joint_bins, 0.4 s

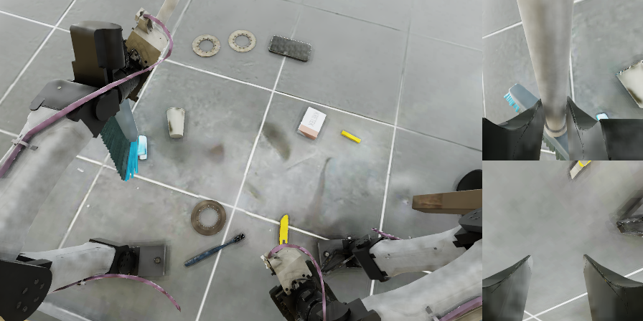R joints 117 76 58 -71 15 83, -86 -120 117, 21 14 -97, 55 -84 0, 52. L joints -16 84 74 -28 -12 30, 413 250 236, 80 0 -59, -38 -77 -51, 20. Camera 30 21 737, 32 -3 -95, -3 -100 2

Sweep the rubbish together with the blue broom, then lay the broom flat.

128 128 128 128 128 128 154 111 114 117 149 146 104 0
